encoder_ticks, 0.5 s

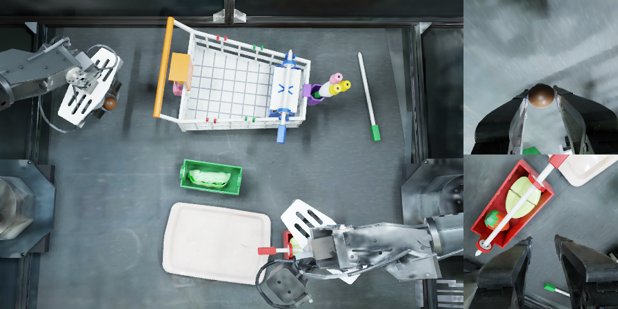R joints 9 -4 24 0 69 -35, -48 -155 139, 0 0 -100, 71 70 0, 23. L joints 46 1 34 1 54 -105, 218 250 64, 0 0 -100, 86 -51 0, 26. Camera 0 1 862, 14 -1 -99, 0 -100 1
2147,2002,2317,2046,2838,1654,23,2572,2062,2438,2056,2661,854,26

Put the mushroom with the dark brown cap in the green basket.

2180,1971,2351,2046,2834,1726,24,2572,2062,2438,2056,2661,854,21
